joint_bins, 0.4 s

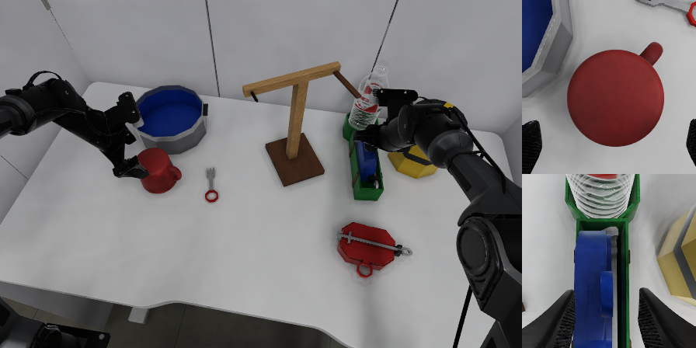R joints 5 121 -91 -3 37 4, 517 -226 122, 49 6 -87, 13 -99 0, 41. L joints 8 107 -72 -23 52 75, 392 301 112, 19 -28 -94, -80 -60 1, 99. Camera 20 -46 716, 52 9 -85, 17 -98 0

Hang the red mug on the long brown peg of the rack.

128 58 227 151 50 103 153 128 128 128 128 128 128 255
